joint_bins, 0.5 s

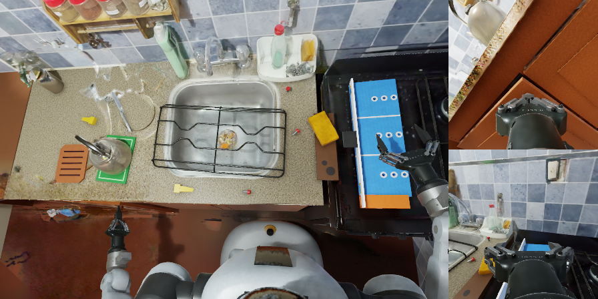R joints -104 59 70 134 41 -32 -22, 422 -345 574, 94 24 -26, 25 -97 1, 102. L joints 125 -64 -59 -77 13 -37 -15, 202 636 263, 94 25 -25, -4 -64 -77, 0. Camera 148 7 1363, 26 16 -95, 3 -99 -16

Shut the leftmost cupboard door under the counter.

128 128 128 128 128 128 128 255 122 133 137 126 125 138 119 1
